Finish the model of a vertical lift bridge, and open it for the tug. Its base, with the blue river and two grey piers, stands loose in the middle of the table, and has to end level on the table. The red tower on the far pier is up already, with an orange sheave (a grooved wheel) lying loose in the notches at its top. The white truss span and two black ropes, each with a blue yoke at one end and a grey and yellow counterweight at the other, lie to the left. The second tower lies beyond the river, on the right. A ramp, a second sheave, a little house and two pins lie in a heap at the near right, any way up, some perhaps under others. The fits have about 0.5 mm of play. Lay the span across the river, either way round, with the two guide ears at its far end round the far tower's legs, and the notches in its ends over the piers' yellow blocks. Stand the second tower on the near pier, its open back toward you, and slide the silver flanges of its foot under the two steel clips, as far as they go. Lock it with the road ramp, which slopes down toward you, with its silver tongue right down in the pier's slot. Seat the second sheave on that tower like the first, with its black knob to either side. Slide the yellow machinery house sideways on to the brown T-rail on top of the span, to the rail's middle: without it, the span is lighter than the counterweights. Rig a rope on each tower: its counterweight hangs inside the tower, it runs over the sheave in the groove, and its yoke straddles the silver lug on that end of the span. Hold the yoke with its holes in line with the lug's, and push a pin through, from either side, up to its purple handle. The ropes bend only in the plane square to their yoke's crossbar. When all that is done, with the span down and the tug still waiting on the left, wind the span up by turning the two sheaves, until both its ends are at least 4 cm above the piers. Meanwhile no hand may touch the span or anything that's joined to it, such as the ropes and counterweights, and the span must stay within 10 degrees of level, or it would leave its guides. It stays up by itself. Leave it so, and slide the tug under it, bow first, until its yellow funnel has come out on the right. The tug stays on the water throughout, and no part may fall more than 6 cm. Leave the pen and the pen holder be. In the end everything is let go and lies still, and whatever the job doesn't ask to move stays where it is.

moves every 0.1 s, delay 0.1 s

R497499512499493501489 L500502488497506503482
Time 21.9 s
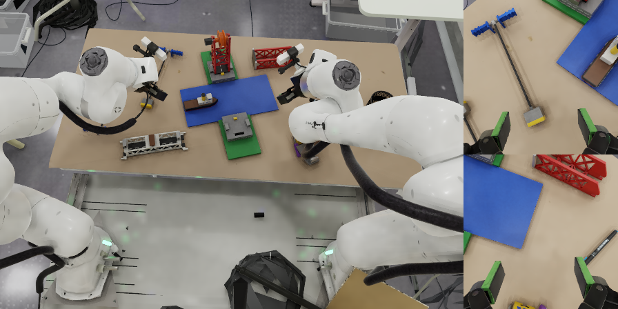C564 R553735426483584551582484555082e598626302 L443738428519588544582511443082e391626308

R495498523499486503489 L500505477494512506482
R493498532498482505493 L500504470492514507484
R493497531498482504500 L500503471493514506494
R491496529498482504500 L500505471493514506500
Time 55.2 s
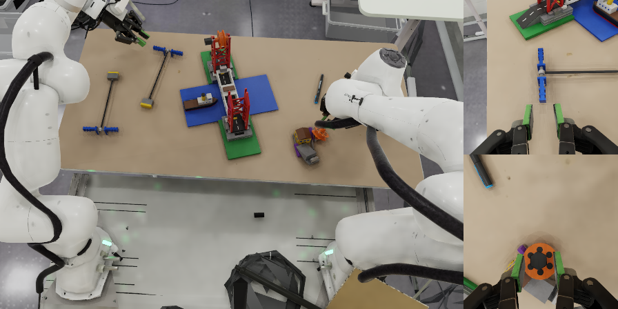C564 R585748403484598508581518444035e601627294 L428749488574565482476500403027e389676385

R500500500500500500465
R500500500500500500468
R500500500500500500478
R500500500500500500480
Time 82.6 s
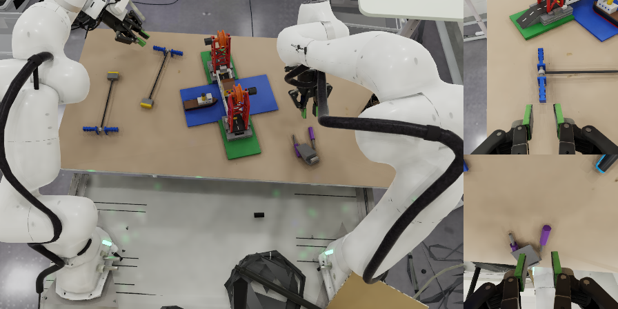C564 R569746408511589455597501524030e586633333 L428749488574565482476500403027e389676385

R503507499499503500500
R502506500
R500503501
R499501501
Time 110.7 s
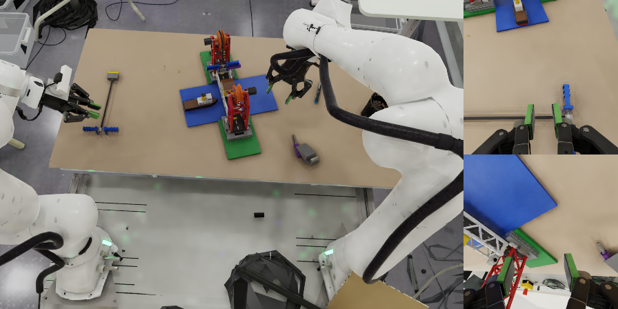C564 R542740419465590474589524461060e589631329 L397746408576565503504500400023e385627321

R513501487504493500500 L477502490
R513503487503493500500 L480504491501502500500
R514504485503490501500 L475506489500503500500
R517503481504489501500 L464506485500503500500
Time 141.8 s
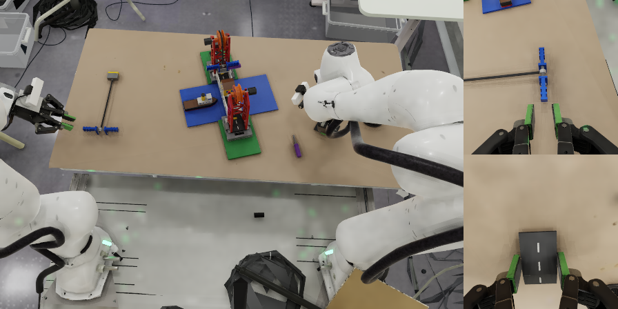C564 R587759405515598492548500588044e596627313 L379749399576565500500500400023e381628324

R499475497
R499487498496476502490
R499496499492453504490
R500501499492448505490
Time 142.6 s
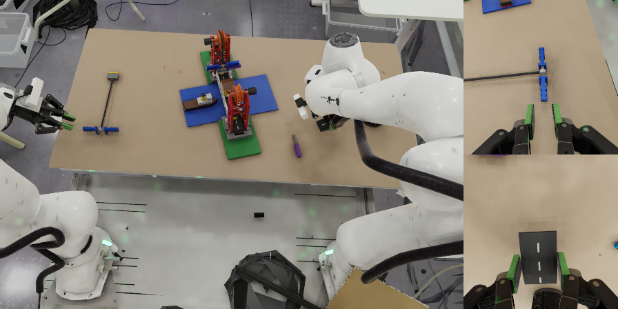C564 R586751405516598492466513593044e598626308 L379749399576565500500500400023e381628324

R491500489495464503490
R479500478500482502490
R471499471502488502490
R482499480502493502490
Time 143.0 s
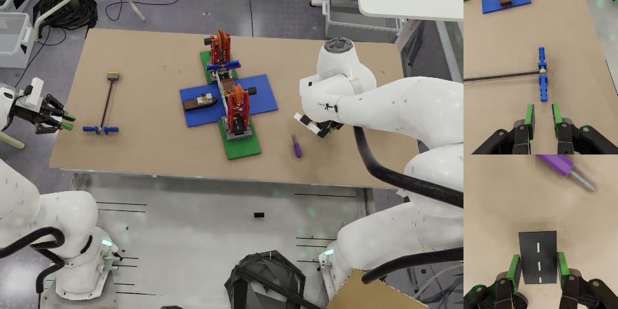C564 R581752400516599494428515568044e599626305 L379749399576565500500500400023e381628324

R484500483501493501490
R478501481501491501490
R470500472502489502490
R481499480502493502490
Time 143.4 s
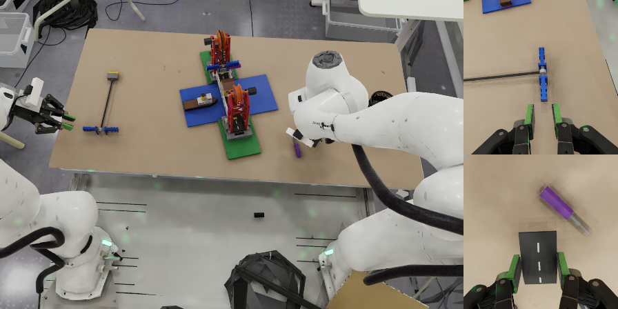C564 R572752392515599498420513558044e601626298 L379749399576565500500500400023e381628324

R483500484501492502490
R477501483501490502490
R468500476502488502490
R482499483501493501490
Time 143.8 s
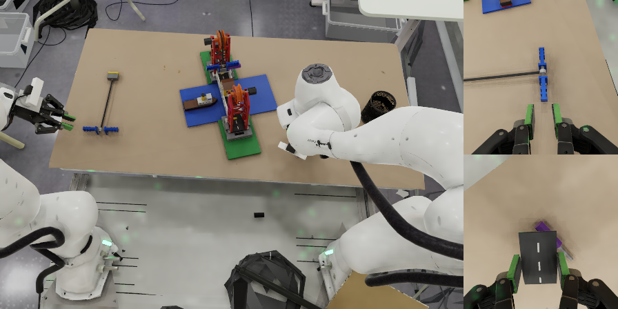C564 R562752385513599502412510547044e604627293 L379749399576565500500500400023e381628324

R481500490501492502490
R473500494501488502490
R468501491502488502490
R470501491501488502490
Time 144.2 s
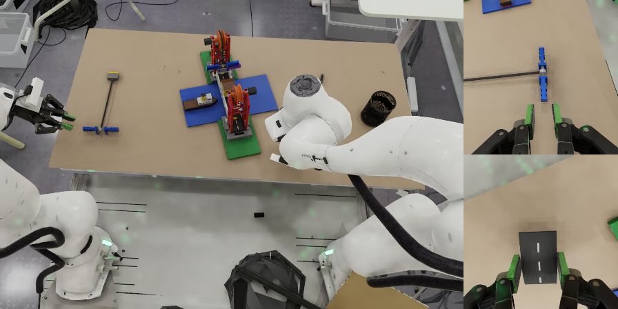C564 R552752380510599506406508533044e605627291 L379749399576565500500500400023e381628324

R469501495501486502490
R470501494501488502490
R470501499502488502490
R469500505502486502490
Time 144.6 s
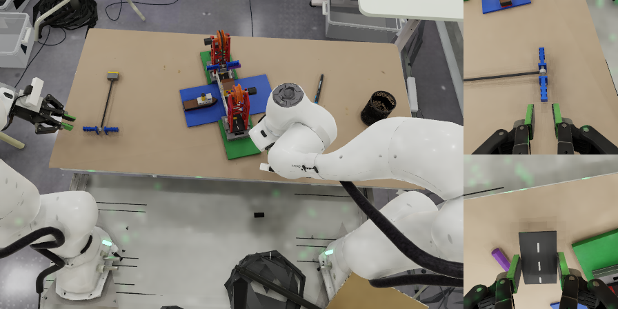C564 R540752378507599510401505515044e603627294 L379749399576565500500500400023e381628324

R472501506501488502490
R473501510501489501490
R474500514502488502490
R472500514502489502490
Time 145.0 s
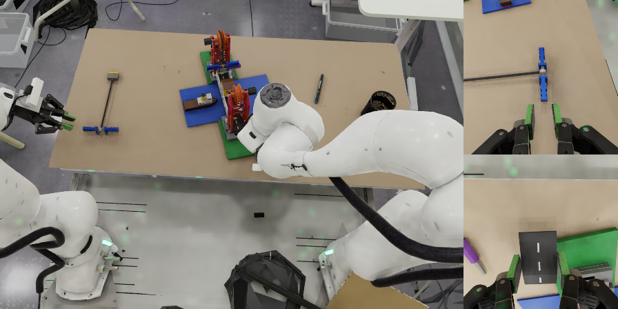C564 R529752381502599513400502497044e599626300 L379749399576565500500500400023e381628324

R484501509501493501490
R489500508500494500490
R488499506501494500490
R485500507501494501490
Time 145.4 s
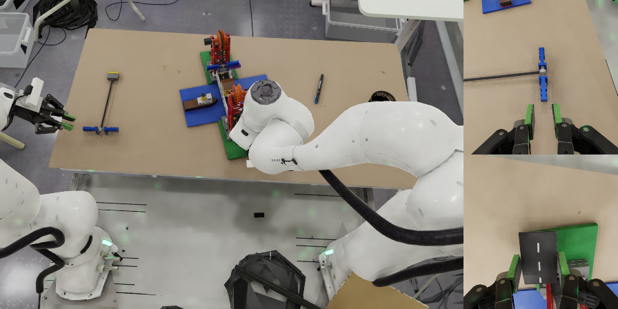C564 R521752385499599515401501486044e595626305 L379749399576565500500500400023e381628324

R489501506501495501490
R493500505500496501490
R493499504500497500490
R493500503500497500490
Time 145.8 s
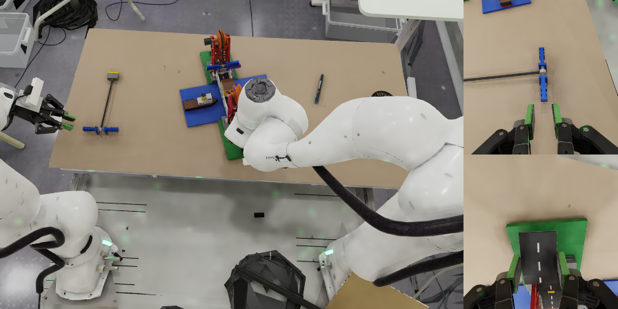C564 R517752388497599516402501480044e592626308 L379749399576565500500500400023e381628324

R493500503500497500490
R494500503500497501490
R495500503
R498500501
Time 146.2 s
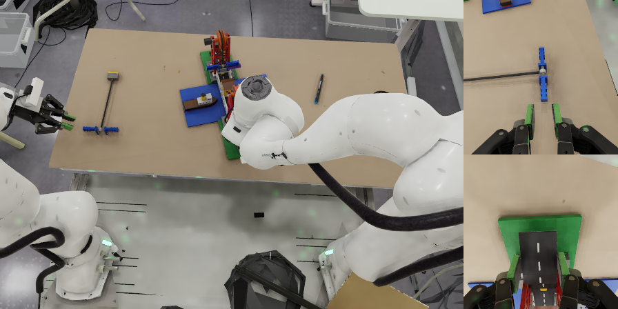C564 R514752389496599516403500476044e591627309 L379749399576565500500500400023e381628324

hold
hold
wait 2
R500504500
R500508500
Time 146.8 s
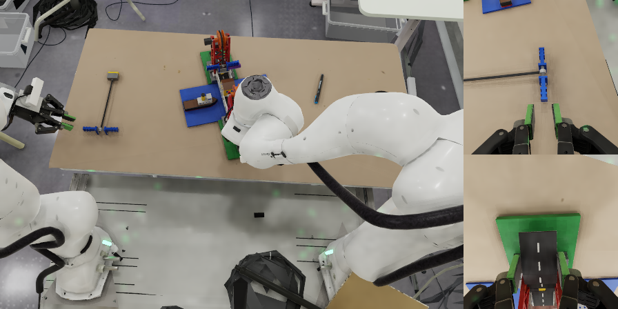C564 R514752389496599516403500476044e590627310 L379749399576565500500500400023e381628324

R499509502
R499507503
R500505502
R500507501
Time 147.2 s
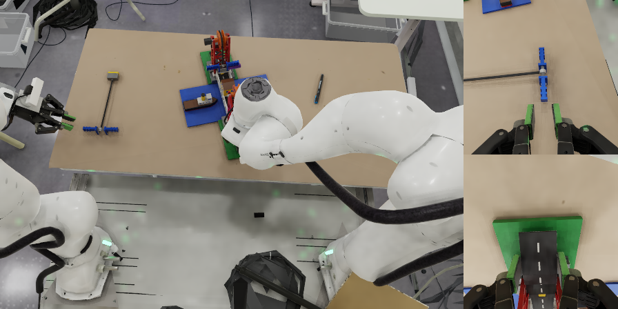C564 R514755389496599515403500476044e589627312 L379749399576565500500500400023e381628324

R500509501
R500509501
R500505500
R500502500
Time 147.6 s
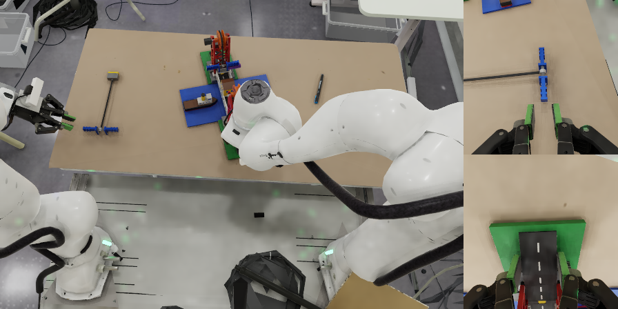C564 R514758390496599515403500476044e587627313 L379749399576565500500500400023e381628324

R500502500
R500502500
R500502500
R500502500
R500502500
R500502500
R500502500
R500502500
R500502500
R500502500
R500502500
R500502500501500500514
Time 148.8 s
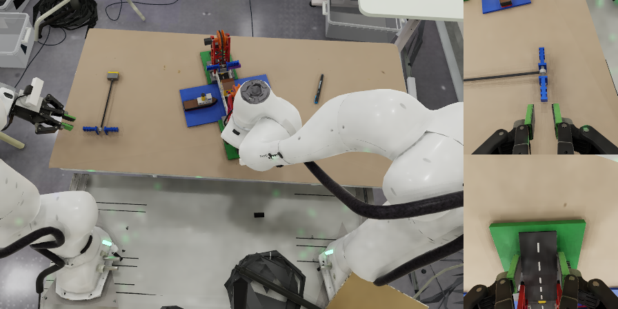C564 R514758390496599516403500476044e587627313 L379749399576565500500500400023e381628324

R500502500501500500512
R500502500501500500512
R500501500500500500505
hold
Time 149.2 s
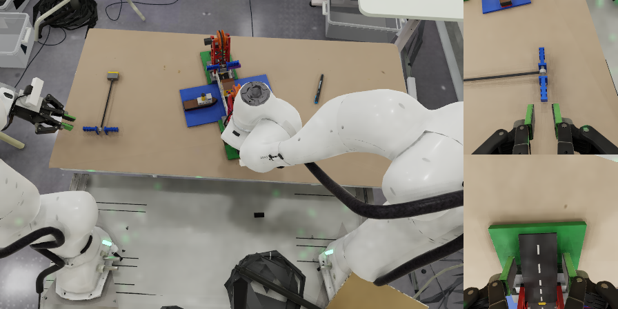C564 R514758389496599516403500476056e588627313 L379749399576565500500500400023e381628324

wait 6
R501488498
R501476497
R505461494500500500476
R508458492499500500476
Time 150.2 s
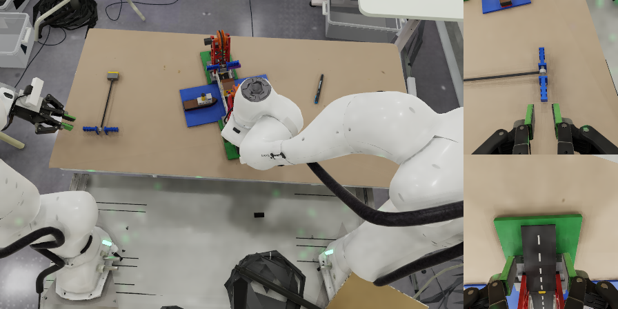C564 R514752389496599517403500476054e591627310 L379749399576565500500500400023e381628324

R520476493498501500480
R531495495496502499490
R537507496496501499500
R535504496497501500500
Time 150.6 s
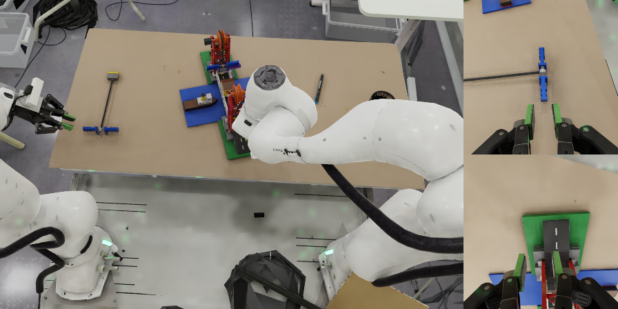C564 R524744387498599513403501477032e599626301 L379749399576565500500500400023e381628324

R535502494497502500500
R537505495496502500500
R521504498
R520502498498500500500
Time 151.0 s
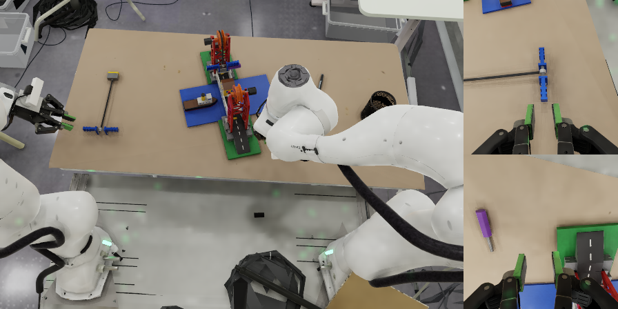C564 R538745386499600509402500480032e605627296 L379749399576565500500500400023e381628324

R526504495497501500500
R536505495497502500500
R524503498
R515502497498500499500e514502500
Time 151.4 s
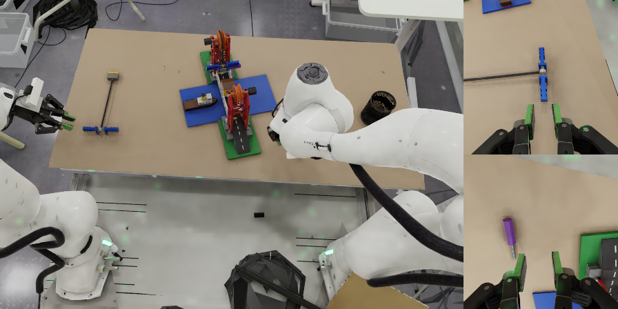C564 R548747384499600505402500482032e609627293 L379749399576565500500500400023e381628324

R515503498e514502503
R517502499498501500500
R513501498
R510502497
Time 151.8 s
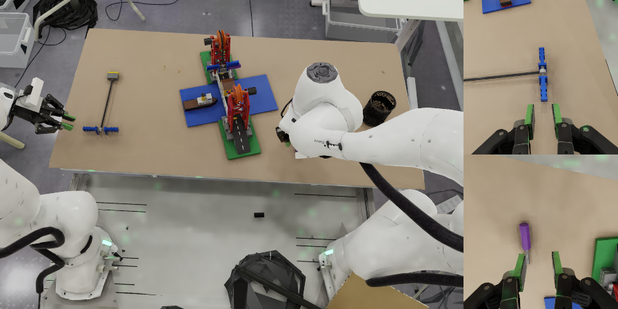C564 R554747384500600503402500483032e613628293 L379749399576565500500500400023e381628324

R509502498499500500500
R509502499e511502503
R508501499e512502504
R507501499499501500500
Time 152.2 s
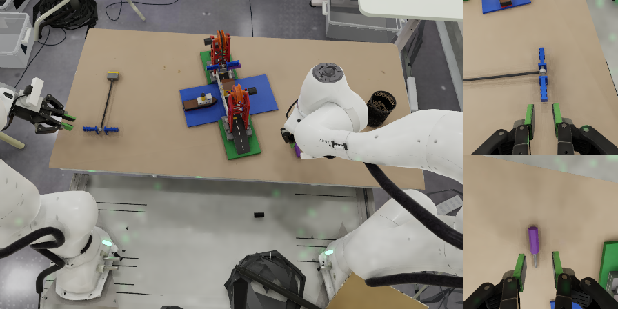C564 R558748383500600501402500483032e615628292 L379749399576565500500500400023e381628324

R506501498
R504501499
hold
hold
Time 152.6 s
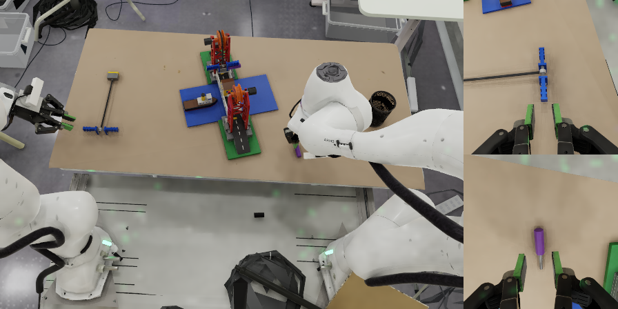C564 R560748383500600501401500484032e617629292 L379749399576565500500500400023e381628324

hold
R500511499
R500519500
R499520501
R498515502
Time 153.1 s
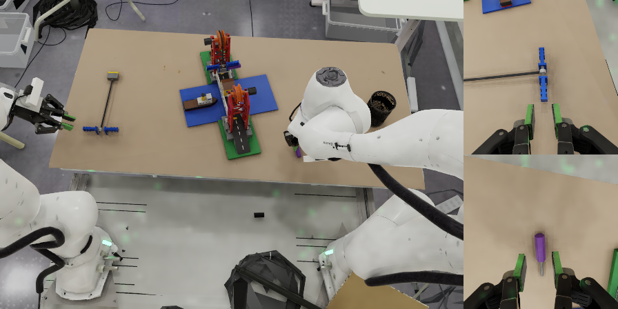C564 R560753383500600500401500484032e616628294 L379749399576565500500500400023e381628324

R499510501e502500512
R499511500e504500512
R499510501
R499509501
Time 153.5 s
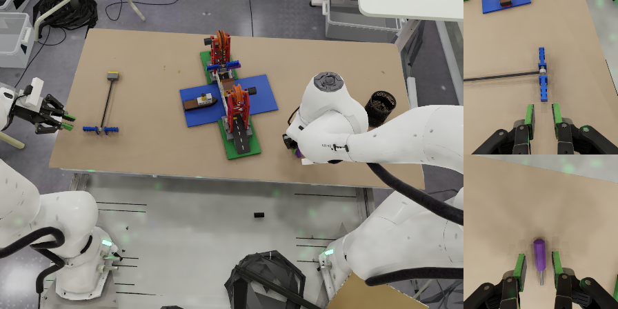C564 R560757383500600500401500483032e615628298 L379749399576565500500500400023e381628324

R500508501
R499508501
R499507501
R499506500e503500509
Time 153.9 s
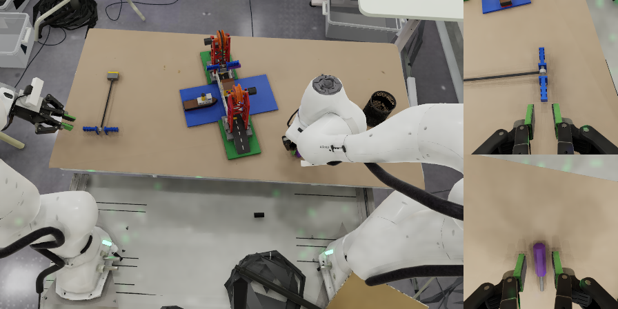C564 R560760383500600501401500484032e614627300 L379749399576565500500500400023e381628324

R499504500e505501507
hold
R499499501500500500468
R499499500500499500468
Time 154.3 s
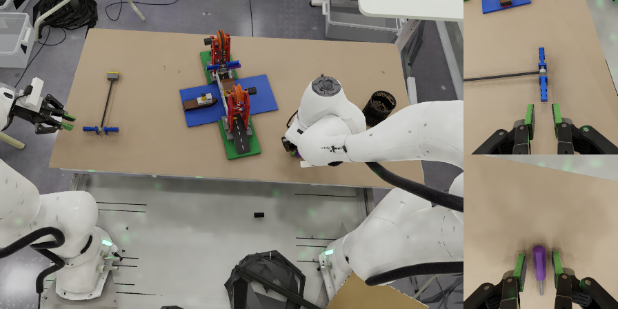C564 R560761383500600500401500483030e615628302 L379749399576565500500500400023e381628324

R499500500500499500472
R500500500500500500481
R500500500500500500485
R500500500500500500485
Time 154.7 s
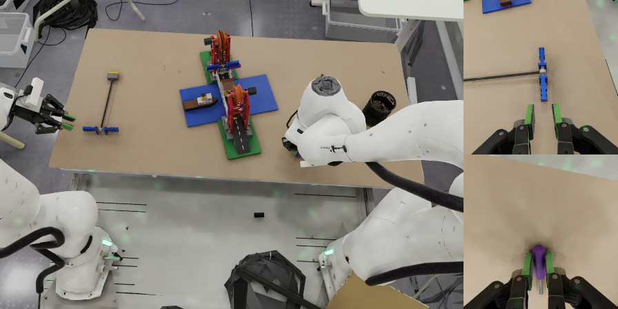C564 R560761383500600501401500483015e615628302 L379749399576565500500500400023e381628324

R500500500500500500485
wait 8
R500491500
R501483500
R501476500
R502477500
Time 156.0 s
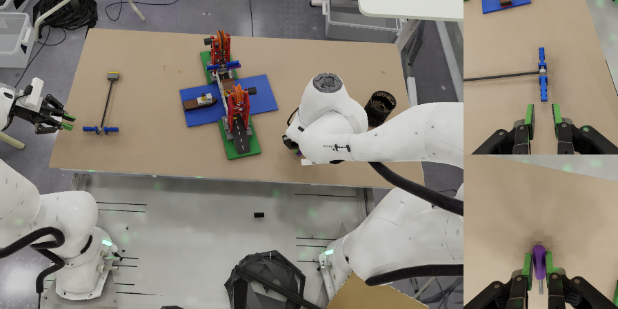C564 R560757383500600500401500483015e617628300 L379749399576565500500500400023e381628324

R501488500500524500490
R501496500500547500490e494499493
R499502499500554499490
R498501500500554499490
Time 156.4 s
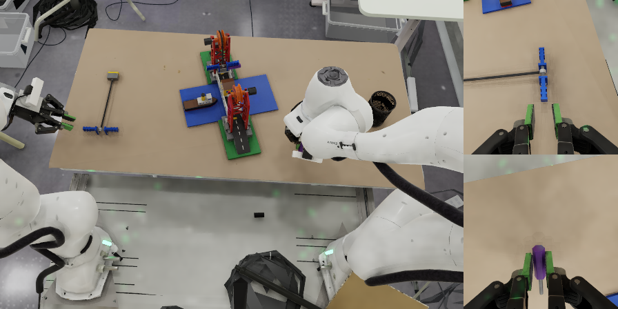C564 R561752383499600500404499528015e619629295 L379749399576565500500500400023e381628324

R499500501500554500490
R499500501500554500490
R499501500500554500490
R499502500500554500490
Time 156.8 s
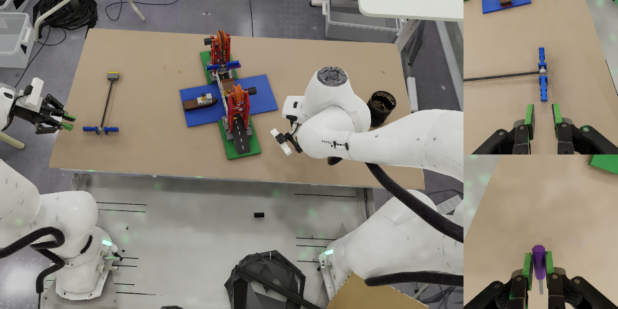C564 R561752383500600500454500589015e614628293 L379749399576565500500500400023e381628324

R499501501501554500490
R499501501500555499490
R499501500500555499490
R499501500500554500490
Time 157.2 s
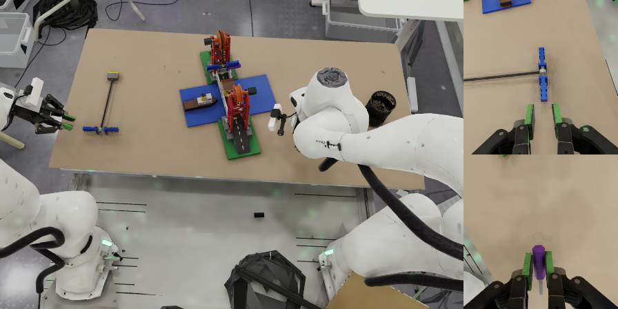C564 R561752383500600500535500594015e609628290 L379749399576565500500500400023e381628324

R499500501500554500490
R499500500500554500490
R499501500500554500490
R498501500500554500490
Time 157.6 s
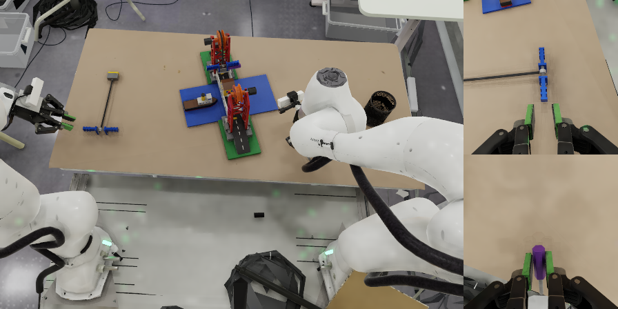C564 R561752383499600500592500539015e603628288 L379749399576565500500500400023e381628324

R499500500500554500490
R499500500500554500490
R497502508500538499490
R495505516500523499490
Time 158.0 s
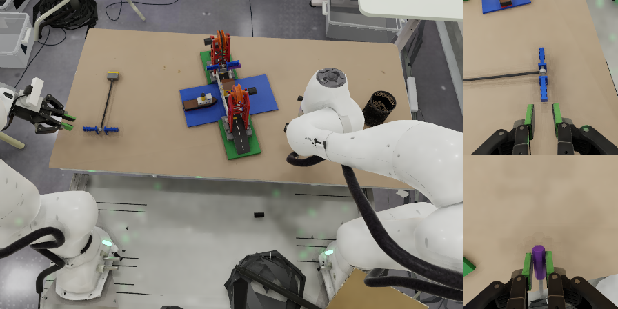C564 R561752383499600501593501464015e598628287 L379749399576565500500500400023e381628324

R493508523500516500490
R495509522500512500490
R496507517500509500490
R496504512500508500490
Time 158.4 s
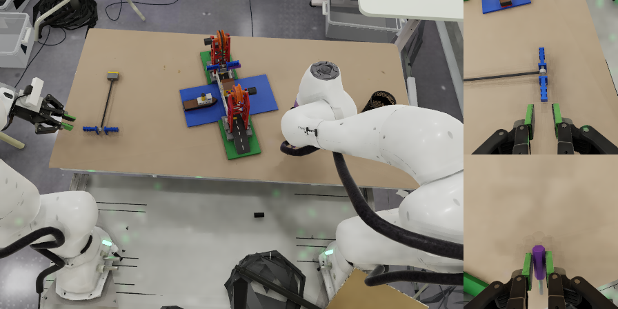C564 R559755391500600501582501443015e594626296 L379749399576565500500500400023e381628324

R498506509500508500490
R498507506500507499490
R498508505500506499490
R498508504500503500490
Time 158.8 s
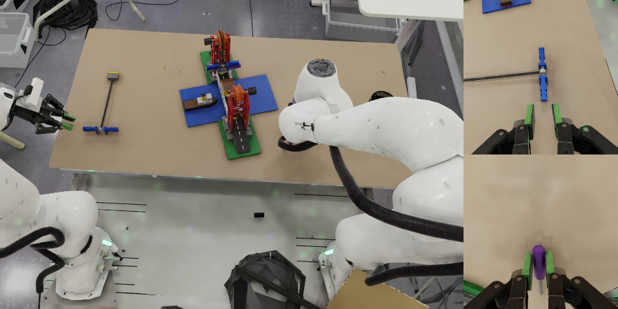C564 R558757394500600500576500435015e593626300 L379749399576565500500500400023e381628324

R499508503
R500509501
R500506501
R500503501
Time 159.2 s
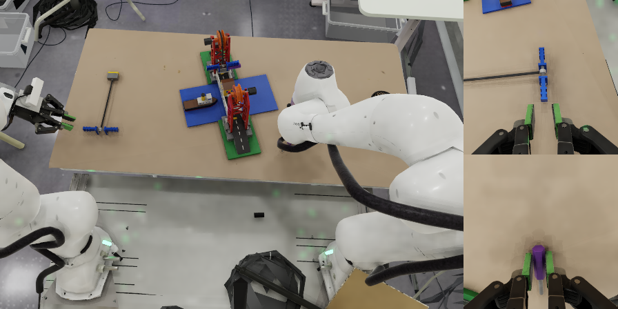C564 R558760394500600500575500433015e592626303 L379749399576565500500500400023e381628324

hold
hold
hold
R500501501500500500518
R500501501500500500518
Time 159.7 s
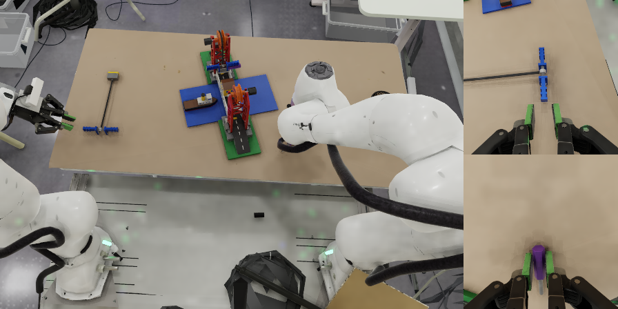C564 R558760394500600500575500433015e592626304 L379749399576565500500500400023e381628324

R500500500500500500518
R500500500500500500509
hold
hold
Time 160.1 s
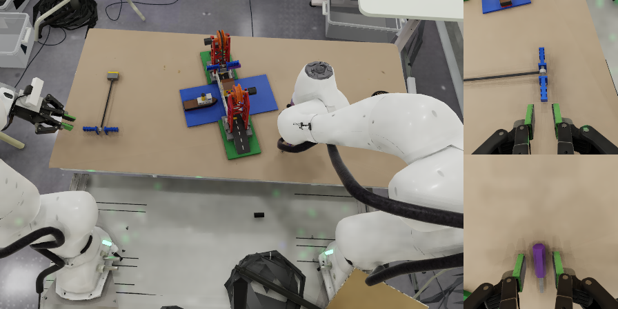C564 R558760395500600500575500433033e592626304 L379749399576565500500500400023e381628324

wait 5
R500488499
R500476499
R500468499498500502500
R500471499495500504500
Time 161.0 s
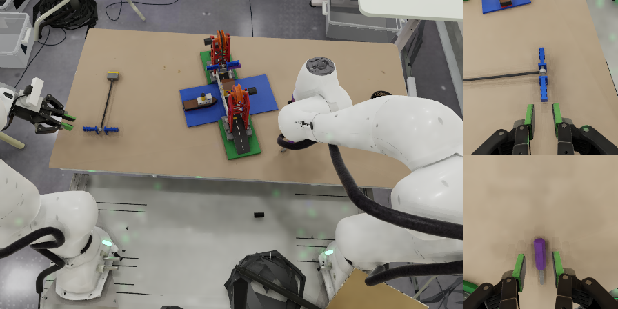C564 R558754395500600501575500433033e593626301 L379749399576565500500500400023e381628324

R502486503491500508500
R504496506488500510500
R504502507487500512500
R503501508488500511500
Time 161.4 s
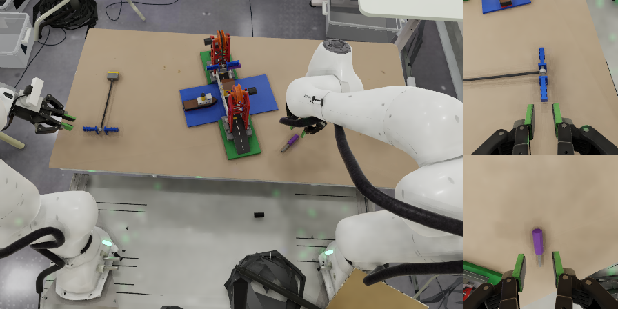C564 R559749396489599488574500433033e594626302 L379749399576565500500500400023e381628324

R501498504493500507500
R502498503493499506500
R501499502492499508500
R503499505491500509500
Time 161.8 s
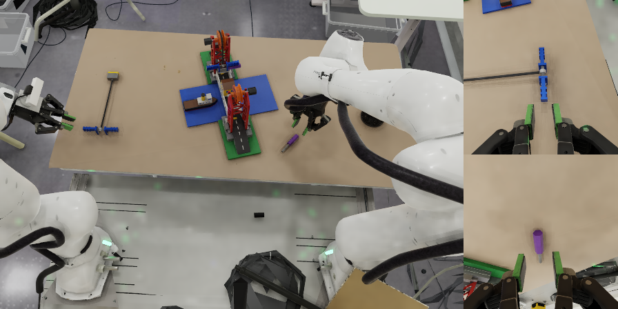C564 R560749397479595476575500433033e595627311 L379749399576565500500500400023e381628324

R504500507491500509500
R501499504489500510500
R501498504493500507500
R502500504498500502500
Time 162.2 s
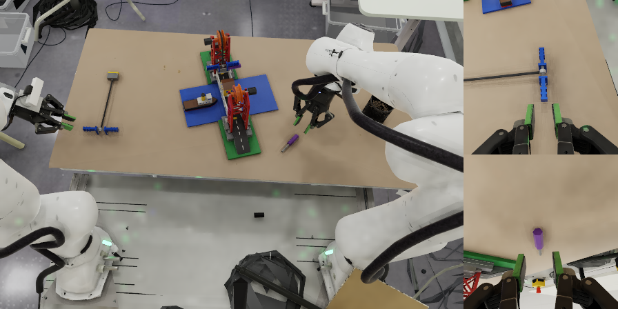C564 R562749399467587464574500433033e595628320 L379749399576565500500500400023e381628324

R497499499
R497499498
hold
hold
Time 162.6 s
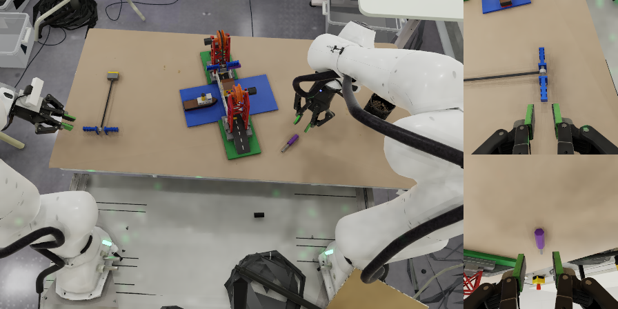C564 R562749399467587463574500433033e595628322 L379749399576565500500500400023e381628324

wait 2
R497509496500500500495 L508507500
R494516494500499500495 L514512500
R494516494 L515512500
R494511497 L510509501
R496508497 L508506501
